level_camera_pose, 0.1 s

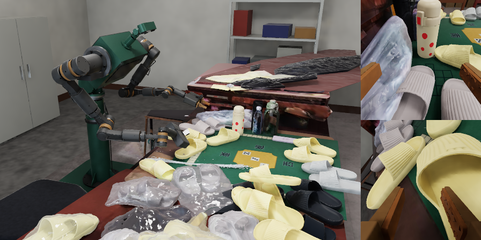R 29 773 1798, 42 50 75, 50 56 -66, 31. L 177 691 2178, 89 34 -32, -33 0 -94, 72. Camera 853, 0 34 94, 100 0 0
R507693700542550575550556434031 L544673795589534468467500406072

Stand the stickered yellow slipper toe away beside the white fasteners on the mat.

R509694702542550576551555434031
